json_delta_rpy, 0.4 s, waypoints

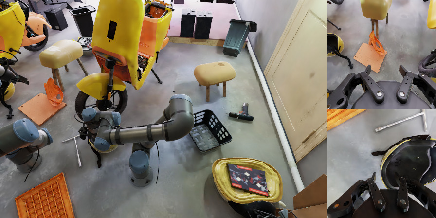R 107 -138 175, 0 0 -100, 96 28 0, 62. L 375 464 412, 48 0 -88, 2 -100 1, 88. Camera -477 -601 1210, 67 8 -74, 12 -99 0

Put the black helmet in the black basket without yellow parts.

{"right": {"position": {"x": -3.7, "y": 0.1, "z": -44.7}, "rotation": {"roll": 0.0, "pitch": 0.0, "yaw": -1.1}, "grip": 0.24}}
